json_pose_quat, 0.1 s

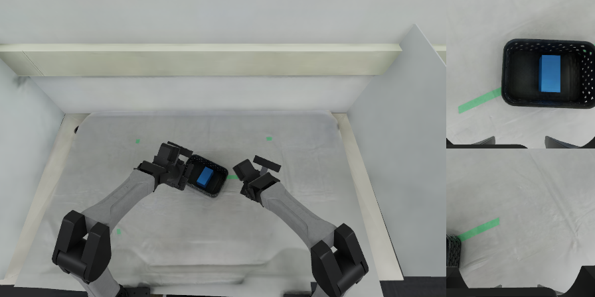R 353 -130 145, 43 -21 -88, -41 -91 2, 46. L 397 173 138, 42 -17 -89, -39 -92 -1, 65. Camera 79 -9 986, 49 0 -87, 3 -100 1
{"right": {"position": [0.353, -0.130, 0.145], "rotation": [0.060, 0.947, -0.201, 0.242], "gripper": 0.046}, "left": {"position": [0.397, 0.173, 0.138], "rotation": [0.043, 0.953, -0.195, 0.230], "gripper": 0.065}}

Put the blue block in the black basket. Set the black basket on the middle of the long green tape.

{"right": {"gripper": 0.045}, "left": {"position": [0.398, 0.174, 0.153], "rotation": [0.055, 0.946, -0.206, 0.245]}}
